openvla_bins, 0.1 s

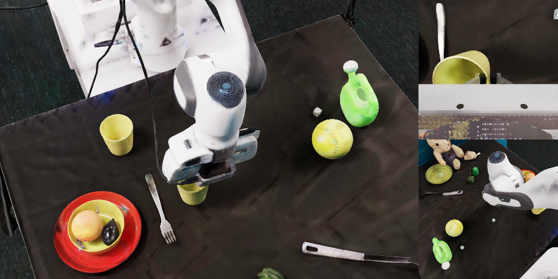R -4 73 1175, -12 58 80, 91 -27 33, 5. Camera 1126, 0 -55 -84

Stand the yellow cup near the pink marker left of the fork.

128 130 130 128 128 128 1
